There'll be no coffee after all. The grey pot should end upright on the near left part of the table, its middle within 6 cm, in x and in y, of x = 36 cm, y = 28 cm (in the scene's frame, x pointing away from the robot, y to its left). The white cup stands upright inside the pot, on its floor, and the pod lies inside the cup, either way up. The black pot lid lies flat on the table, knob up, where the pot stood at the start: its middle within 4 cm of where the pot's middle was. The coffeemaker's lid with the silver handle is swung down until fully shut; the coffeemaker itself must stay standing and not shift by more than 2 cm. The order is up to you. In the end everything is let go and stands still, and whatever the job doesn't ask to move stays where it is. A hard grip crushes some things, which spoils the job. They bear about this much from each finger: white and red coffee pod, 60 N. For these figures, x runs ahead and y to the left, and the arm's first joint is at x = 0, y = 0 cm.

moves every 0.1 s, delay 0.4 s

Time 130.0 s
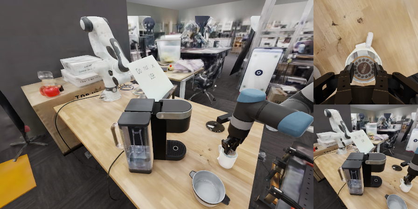C530 R582625352500600500592500540041

R499499500500500500510
R499499500500500500506
hold
hold
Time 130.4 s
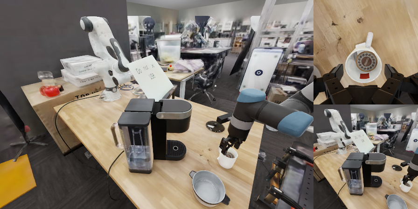C530 R582625352500600500592500540080

hold
R500506500
R500513500
R500518500
R501521499
R501521499
R501519498
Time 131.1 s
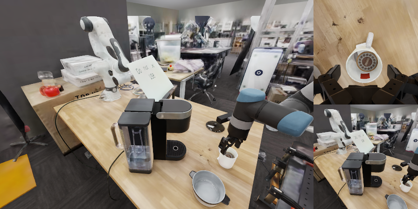C530 R582626353500600500592500540085

R502514498
R502510498
R502507498
R502504498
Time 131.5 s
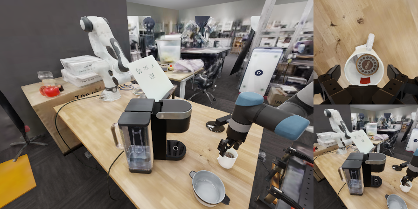C530 R582630353500600500592500540085

R502503498
R502503498
R501502499
R501502499
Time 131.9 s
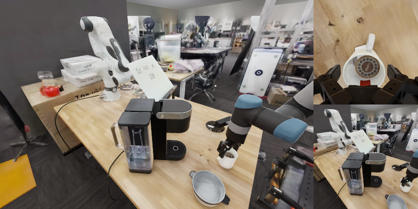C530 R582632353500600500592500540085

hold
hold
hold
hold
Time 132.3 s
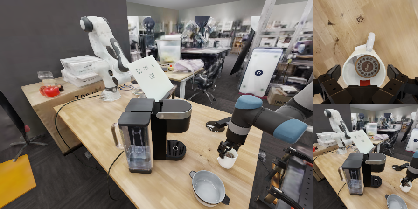C530 R582632352500600500592500540085

hold
R500499501500500500460
R500499501500500500460
R500499501500500500460
hold
R499499501500500500460
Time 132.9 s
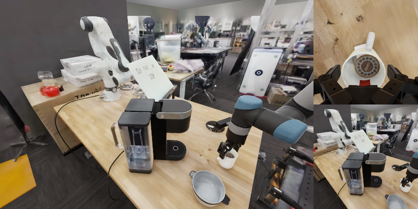C530 R582633352500600500592500540085

R499499501500500500460
R499499501500500500460
R499499500500500500460
hold
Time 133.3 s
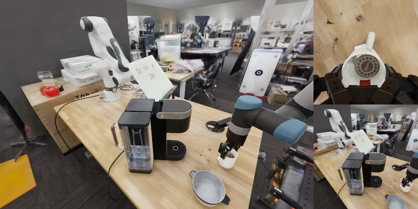C530 R582633352500600500592500540070

hold
hold
R500491500
R500482500
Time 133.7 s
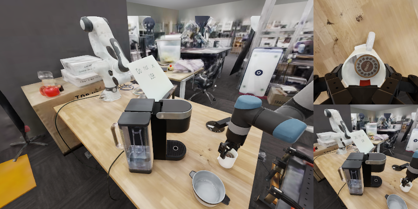C530 R582632352500600499592500540070

R496461495500494500490
R493442491500488500490
R480433475500479500490
R468429461500472500490
R454442443500466500490
R443456429500461500490
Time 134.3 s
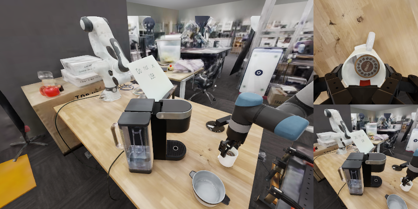C530 R582627352500600500591500542070

R437474422500461500490
R435487420500462500490
R441500427500468500490
R448509435500473500490
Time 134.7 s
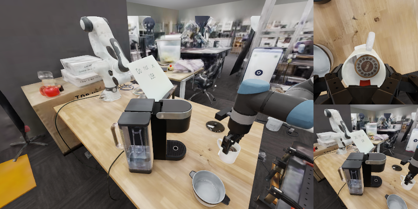C530 R573611342500600500579500562070

R462516451500481500490
R473521465500486500490
R483517478500492500490
R491513488500495500490
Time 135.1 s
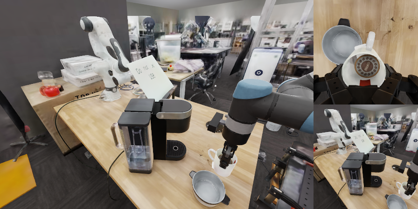C530 R558608324500600500557500582070

R495508494
R498505497
R499504499
R499503499
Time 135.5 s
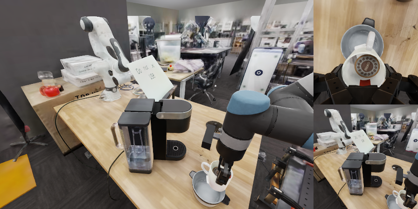C530 R552612316500600500548500588070

R500502500
hold
hold
hold
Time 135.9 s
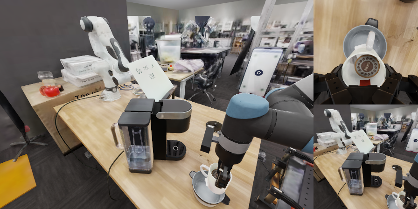C530 R551613315500600500547500588070

hold
R496507502
R492513503
R492525503
R492533503
R495539502
R497541501
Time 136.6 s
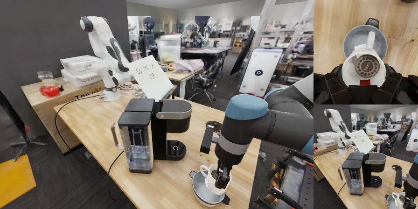C530 R551614316500600500546500589070

R499538500
R500534499
R501528499
R501522499
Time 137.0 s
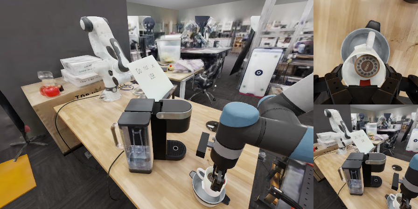C530 R549622317500600500546500589070

R501515499
R501510499
R501506498
R501503498
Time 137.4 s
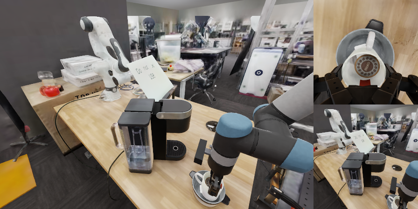C530 R549629317500600500546500589070

R502502498
R502501499
R502501499
hold
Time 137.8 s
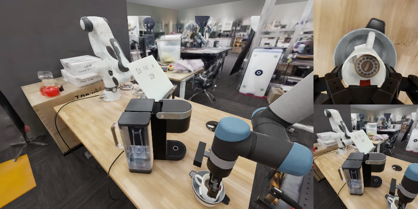C530 R549631317500600500546500589070

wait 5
R500500500500500500515
R500500500500500500515
R500500500500500500515
R500500500500500500515
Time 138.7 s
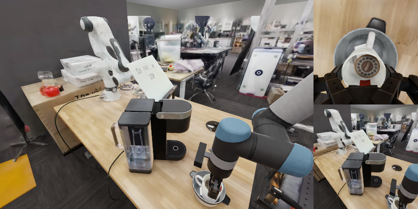C530 R549632316500600500546500589070

R500500500500500500513
hold
hold
R499491500
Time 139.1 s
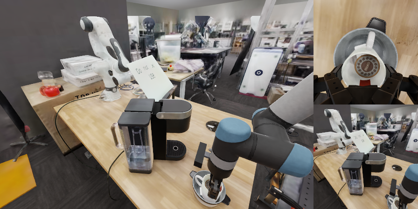C530 R549632316500600500546500589085

R499484500
R499466500
R498450501
R498442501
R498438501
R498446501
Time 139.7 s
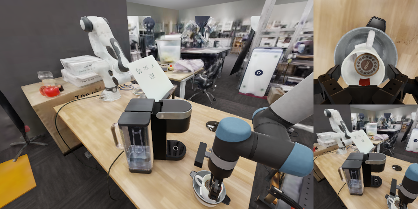C530 R549630316501600500547500589085

R498455501
R498469501
R498479501
R498487501
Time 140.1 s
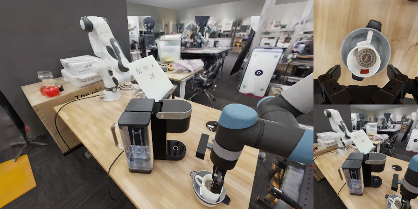C530 R549617316501600500547500589085

R498492501
R498495501
R498496501
R498497501
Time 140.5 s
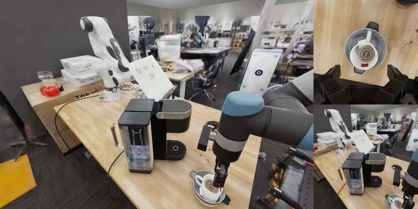C530 R550611316501600500547500589085

R498498501
hold
hold
hold
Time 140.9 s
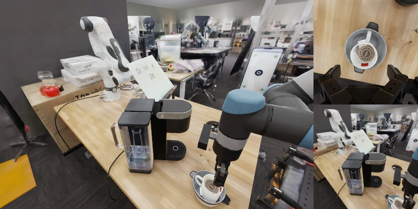C530 R549610316500600500547500589085

hold
hold
hold
hold
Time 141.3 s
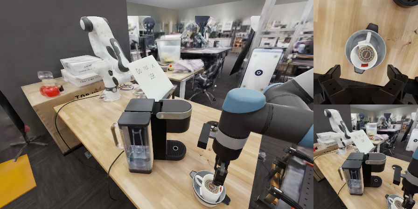C530 R549609316500600500547500589085

hold
hold
hold
hold
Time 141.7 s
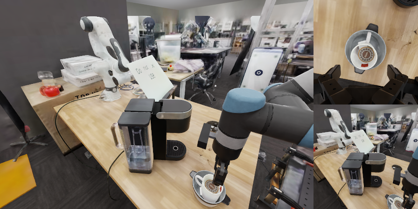C530 R549609316500600500547500589085

hold
hold
hold
hold
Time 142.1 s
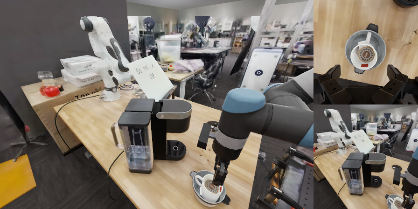C530 R549609316500600500546500589085

done
